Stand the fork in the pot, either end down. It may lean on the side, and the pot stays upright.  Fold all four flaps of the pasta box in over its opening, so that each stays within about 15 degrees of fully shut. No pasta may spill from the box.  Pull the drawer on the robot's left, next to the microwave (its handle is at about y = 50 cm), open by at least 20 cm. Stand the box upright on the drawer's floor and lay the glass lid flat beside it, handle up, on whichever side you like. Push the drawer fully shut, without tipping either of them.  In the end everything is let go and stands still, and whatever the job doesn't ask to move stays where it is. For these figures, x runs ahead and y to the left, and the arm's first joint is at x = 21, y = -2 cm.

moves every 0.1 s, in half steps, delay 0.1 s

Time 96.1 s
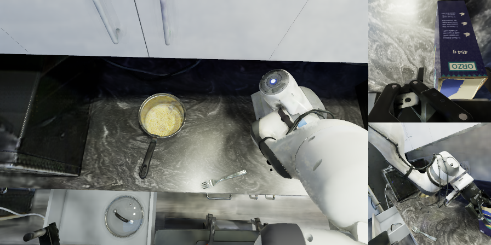C572 R606687318556582506490500599078e546561225

R501500502499500498460
R501500502499500498460
R501500502499500498460
R501500502501500497460
R501500502501500497460
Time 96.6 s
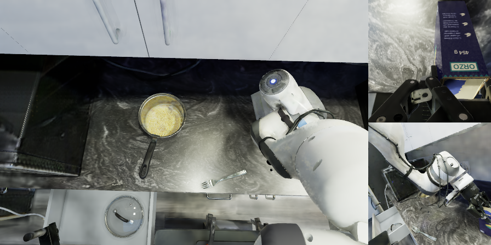C572 R606687318556582506490500599047e546561225

R496486497499498498460
R490472494499496498460
R466460486499482503460
R441448481498470505490
R406438470499452512490
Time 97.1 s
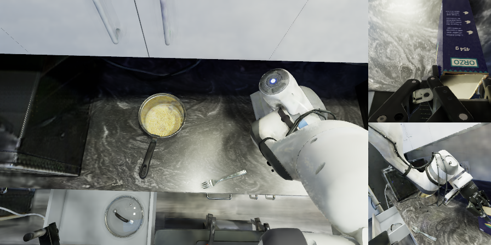C572 R604685318556583507486501599044e546559223

R381434460499438516490
R364434450501430520490
R358434443499426521490
R356436439499424521490
R355438437501424520490
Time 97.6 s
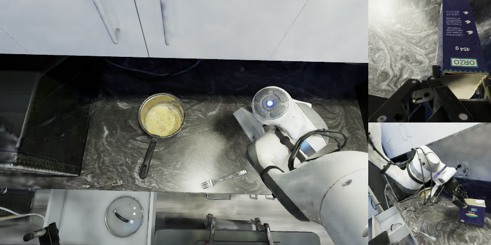C572 R582678313541588525448499586044e548548209

R354442431502424517490
R354444426501424515490
R353450416501424511490
R352454409502426508490
R356462399504432503490
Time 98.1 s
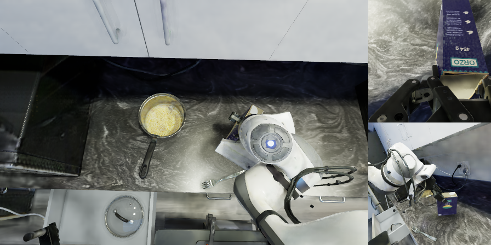C572 R553671301516591538414494550044e551540192

R359470392505436497490
R363478386506438495490
R366484384507440492490
R369490385507442492490
R368494388510442493490
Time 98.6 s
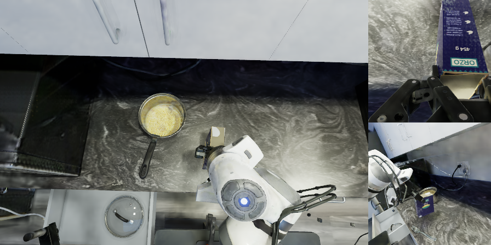C572 R528671283503591541401497512044e552536180

R368498392508440494490
R367502395507440496490
R366506400505438497490
R362508402505436497490
R361512405504432498490
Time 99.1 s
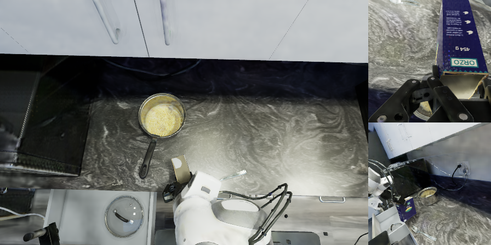C572 R500674258489591541406505465044e549535174

R358516407502430499490
R355522410498430501490
R349526416496430502490
R361524434496438502490
R374522448495448503490
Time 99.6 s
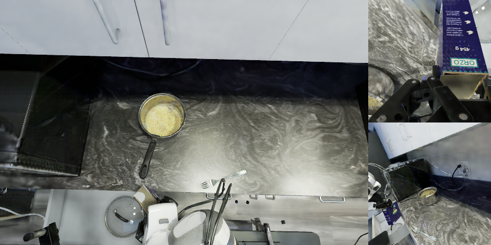C572 R476679237475591533433509426044e543536177

R412514473496468505490
R443506493496482505490
R467500506498492505490
R476494510498496505490
R480490510498498505490
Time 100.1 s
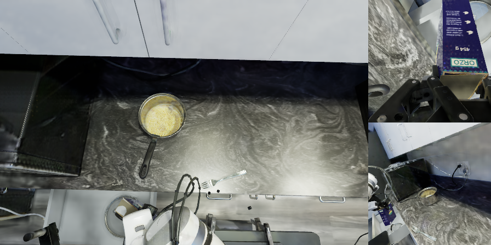C572 R466682231471592526448508415044e537538184

R480488510498500505490
R484490508
R490494507
R495500503
hold
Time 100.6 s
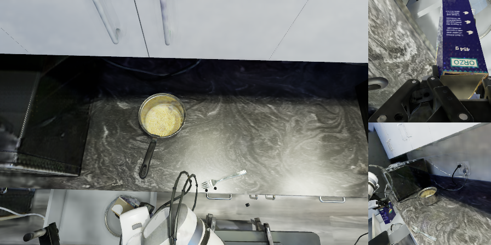C572 R463681232469591526448507415044e537538185

hold
hold
hold
hold
hold
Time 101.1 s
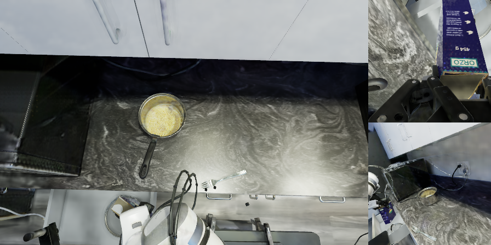C572 R463681232469592525448506415044e537538185

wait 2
R474508498499496503490
R445520494497492504490
R400538489496486505490
R361554484492482506490
R336570483492480506490
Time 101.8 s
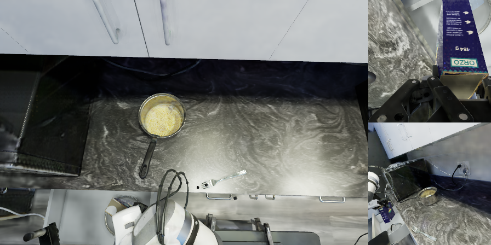C572 R456682231466591523453505412044e533541190

R325582484493478508490
R325590487494476510490
R326594490495474512490
R328600494499472516490
R331602495501470520490
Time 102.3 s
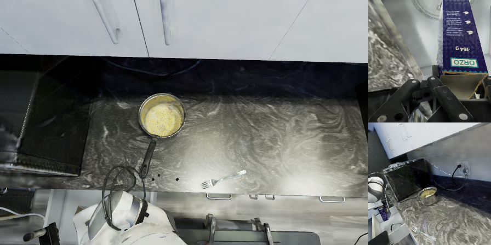C572 R427694226459590514469500405044e517555207

R340596495502472521490
R348586497501474524490
R379562501500482522490e477632582
R405540504501488520490e490604564
R437544508501494515490
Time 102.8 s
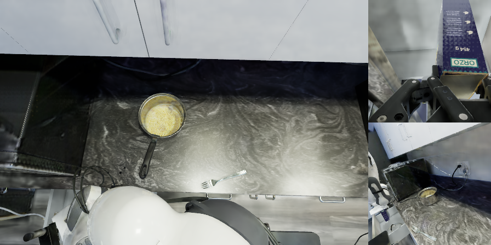C572 R404709223449586507487500401044e507576222

R459554512501496511490
R474568511502498508490
R480578508501500506490
R480576506
R479570504500504504490
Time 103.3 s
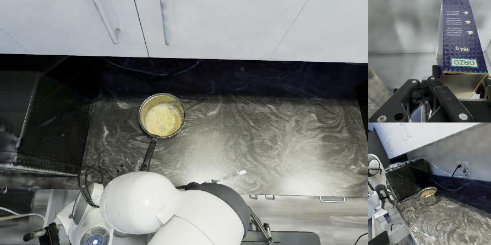C572 R399721224445583505492500400044e506591230

R479552506501504506490
R477536507501504506490e510558520
R478514509501502506490
R482506514503504505490
R489506513502504504490
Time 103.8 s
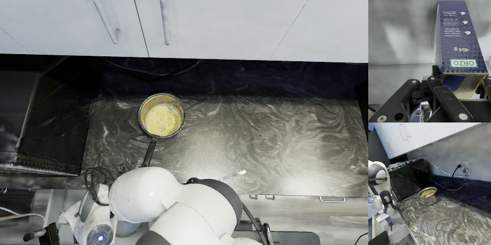C572 R397731223444583504492499400044e506602233

R492506511
R493506508
R493506508
R493506508
R496506506
R498508505
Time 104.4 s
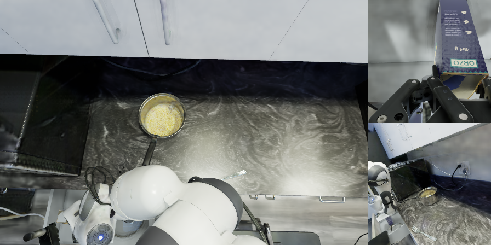C572 R396731224443582504491499400044e507603234

R502508504
R503508505
R503508505
R505506504
R505506504502502499526
R505506504502502499526
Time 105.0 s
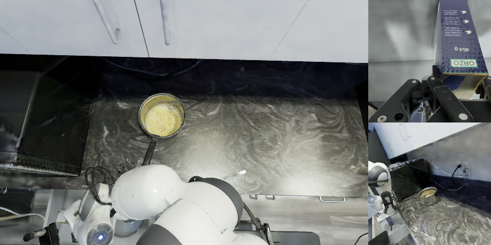C572 R396731224443582505491499400044e507604234

R505506504502502499526
R504502498500500500520
R511472495498500501511
R517442494
R527416491497506504500
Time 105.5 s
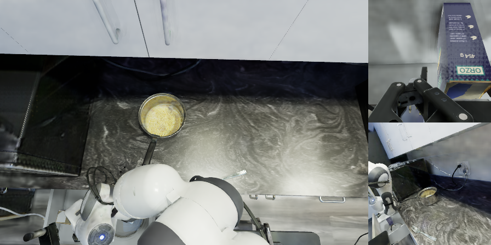C572 R396732225443582506490500400071e508604235

R542398490496514506500
R556408465496528505500
R566428439494538501500
R577446391490552498500
R583454356487562496500e531430491
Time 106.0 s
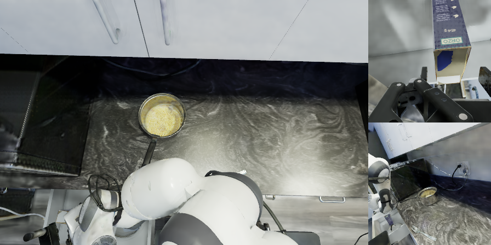C572 R399720221440579511475495403071e516597238

R590460334486568494500e506436481
R595464330485570492500
R599480343485572488500
R600494357486572485500
R587518390488564481500
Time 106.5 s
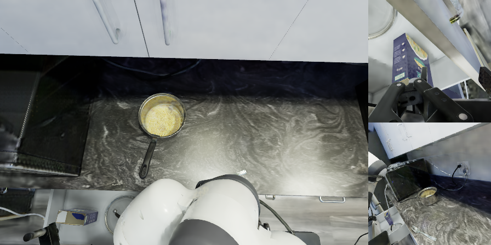C572 R411715192451583526436486425071e515593236

R575536414490554480500
R562558446489546479500
R553574464489540479500
R537582488492528484500e461540486
R525588505494516488500e469540489
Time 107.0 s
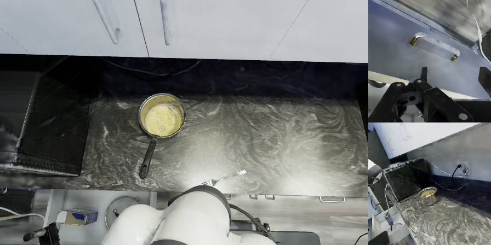C572 R421722178469589534414490449071e505596231

R517564507495510491500
R510536502497504495500
R504514494
R502504490
R503502489
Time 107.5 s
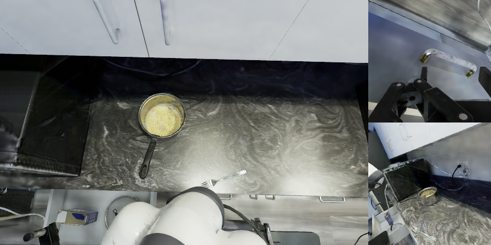C572 R424731180475590535411493455071e503602231

R503502489
R504502491
R503500496
R503496501
R503494505
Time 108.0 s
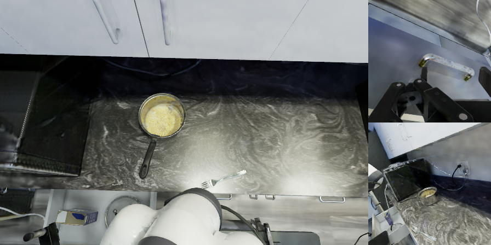C572 R424732178475591534411493454071e502603230

R503494505
R505494504
R505496502
R506498499
R505500497
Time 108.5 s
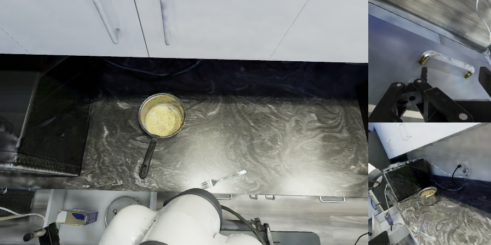C572 R423731179475591534411493454070e501601230

R505500497
R504500498
hold
hold
hold
R500498518500502500460
